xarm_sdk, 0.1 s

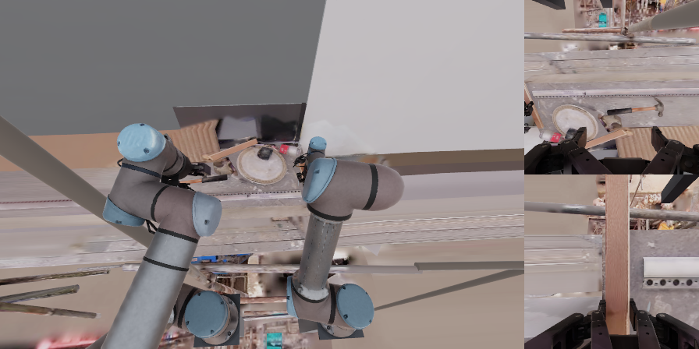R 604 -221 22, 0 0 -100, -1 100 0, 33. L 372 279 421, 45 -1 -89, 2 100 0, 88. Camera -76 61 967, 63 -3 -78, -5 -100 0
right.set_servo_cartesian([604.1, -220.6, 21.7, -179.9, -0.1, -179.6])
right.set_gripper_position(324)
left.set_servo_cartesian([371.8, 279.3, 421.2, -179.8, 27.0, 179.1])
left.set_gripper_position(850)

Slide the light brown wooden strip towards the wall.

right.set_servo_cartesian([604.8, -220.3, 22.0, -179.9, 0.0, -180.0])
right.set_gripper_position(500)
